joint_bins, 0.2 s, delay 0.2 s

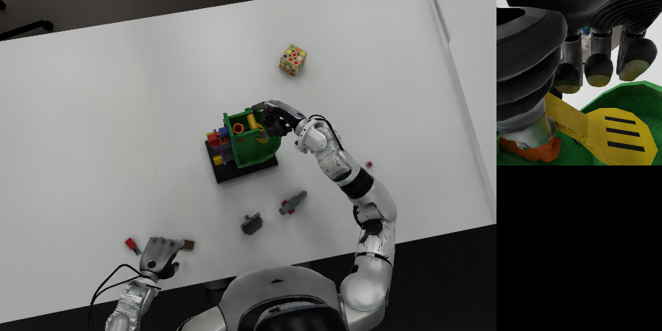R joints -51 -41 35 2 15 35 26, 385 -16 188, -12 82 -55, -99 -15 0, 21, tips -7 -81 132, -9 -116 132, 2 -77 89, 16 -82 84, 33 -86 75. L joints 66 70 24 -36 27 -14 -7, 137 212 52, -11 -21 -97, 94 -35 -3, 28, tips -5 76 134, -7 117 133, 3 80 84, 18 83 80, 32 84 73. Camera 136 38 864, 24 -4 -97, -17 -99 0

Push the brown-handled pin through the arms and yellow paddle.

128 128 128 128 128 128 128 14 128 128 128 128 128 128 128 128 128 128 128 128 128 128 128 117 128 113 119 141 145 122 97 128 128 128 128 128 128 128 128 128 128 128 128 128 128 128
